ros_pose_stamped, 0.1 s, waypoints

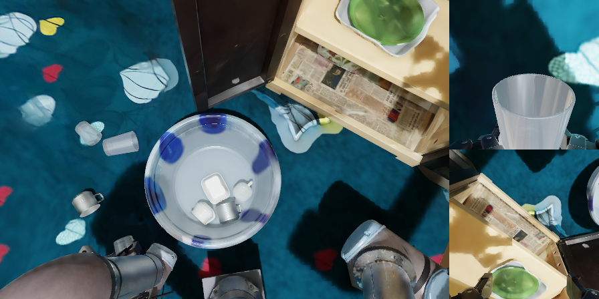R 376 -274 622, 47 3 -88, -2 100 3, 87. L 188 542 81, 37 -6 -93, -30 94 -18, 64. Camera 209 219 1101, 24 -4 -97, -14 -99 0
right_pose: {position: {x: 0.3763, y: -0.2739, z: 0.6220}, orientation: {x: -0.007, y: 0.970, z: 0.015, w: 0.243}}
right_gripper: {position: 0.0873}
left_pose: {position: {x: 0.1884, y: 0.5417, z: 0.0808}, orientation: {x: -0.165, y: 0.967, z: -0.064, w: 0.181}}
left_gripper: {position: 0.0644}

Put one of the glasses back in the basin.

right_gripper: {position: 0.0876}
left_pose: {position: {x: 0.2290, y: 0.5041, z: 0.1767}, orientation: {x: -0.132, y: 0.974, z: -0.066, w: 0.175}}
left_gripper: {position: 0.0244}
